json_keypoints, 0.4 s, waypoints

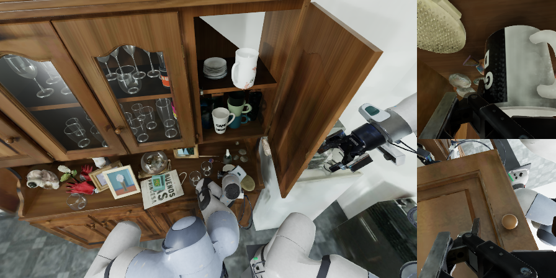R 205 -424 551, -10 73 -67, -96 11 26, 88. L 469 -168 77, 70 -9 -71, 13 99 0, 79. Camera -121 -36 1069, 66 -2 -75, -6 -100 -3
{"right": {"points": [216.8, -511.6, 631.9, 256.3, -429.6, 537.0, 153.1, -418.0, 565.1]}, "left": {"points": [384.4, -157.4, 162.2, 475.1, -119.2, 77.5, 462.3, -217.4, 77.5]}}

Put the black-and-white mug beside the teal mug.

{"right": {"points": [216.3, -512.1, 631.9, 256.1, -430.0, 537.1, 152.6, -418.4, 565.1]}, "left": {"points": [348.6, -177.7, 336.4, 438.0, -168.0, 251.9, 425.1, -224.5, 251.6]}}
